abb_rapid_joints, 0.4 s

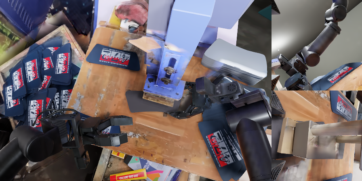R joints -30 -20 30 -60 8 -10 78, 426 -44 9, -14 78 -62, 98 18 0, 86. L joints 18 38 -10 -110 -114 -29 55, 274 51 169, 23 -96 16, 59 1 -81, 103. Camera 171 25 841, 31 7 -95, 23 -97 0
T_ROB_R: MoveAbsJ [-29.9,-19.8,30.3,-59.5,8.2,-10.5,78.4], vmax, fine, tool0;
T_ROB_R: g_MoveTo 85.6;
T_ROB_L: MoveAbsJ [18.3,38.4,-10.3,-109.8,-113.6,-29.3,55.3], vmax, fine, tool0;
T_ROB_L: g_MoveTo 103.0;

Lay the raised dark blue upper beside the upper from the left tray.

T_ROB_R: MoveAbsJ [-30.0,-21.4,31.8,-61.9,6.1,-9.0,78.1], vmax, fine, tool0;
T_ROB_R: g_MoveTo 82.3;
T_ROB_L: MoveAbsJ [17.8,38.3,-10.5,-109.4,-113.6,-29.2,55.6], vmax, fine, tool0;
